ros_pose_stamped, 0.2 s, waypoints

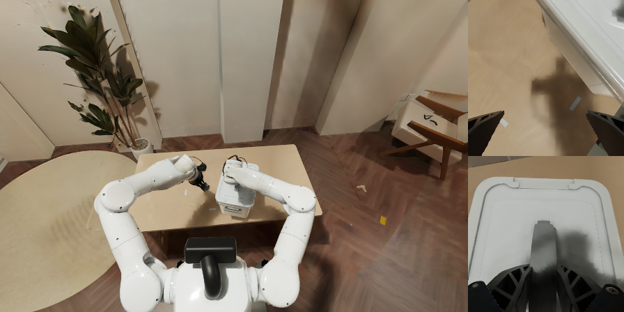R 555 -103 227, 47 -14 -87, -22 -97 4, 24. L 526 104 216, 27 -21 -94, -73 -68 -6, 85. Camera -129 -52 1206, 65 -2 -76, -1 -100 2
right_pose: {position: {x: 0.5548, y: -0.1032, z: 0.2269}, orientation: {x: 0.961, y: -0.102, z: 0.251, w: 0.048}}
right_gripper: {position: 0.0243}
left_pose: {position: {x: 0.5265, y: 0.1042, z: 0.2161}, orientation: {x: 0.901, y: -0.396, z: 0.170, w: 0.042}}
left_gripper: {position: 0.0847}

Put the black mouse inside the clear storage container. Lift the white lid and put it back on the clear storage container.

right_pose: {position: {x: 0.5538, y: -0.1058, z: 0.2075}, orientation: {x: 0.961, y: -0.103, z: 0.251, w: 0.047}}
right_gripper: {position: 0.0078}
left_pose: {position: {x: 0.5261, y: 0.1042, z: 0.2164}, orientation: {x: 0.901, y: -0.398, z: 0.169, w: 0.041}}
left_gripper: {position: 0.0854}
